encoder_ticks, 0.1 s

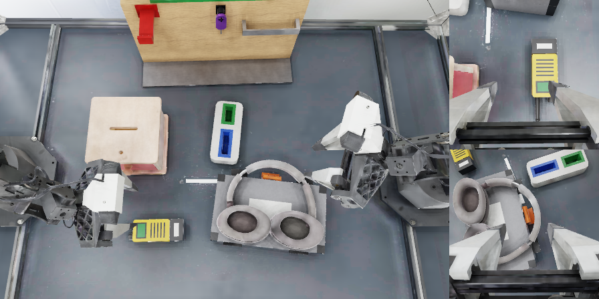R joints 12 -36 49 -28 42 52, -2 -173 205, 16 63 -76, 93 -35 -9, 50. L joints -23 -21 54 34 29 -50, -71 169 119, 2 -57 -82, -100 -2 -1, 62. Camera -163 -9 792, 30 -1 -96, 0 -100 1
2189,1642,2603,1728,2528,2642,50,1790,1811,2659,2437,2376,1481,62

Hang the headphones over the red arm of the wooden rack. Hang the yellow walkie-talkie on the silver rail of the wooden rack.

2195,1698,2579,1746,2565,2683,49,1768,1908,2620,2381,2380,1495,62
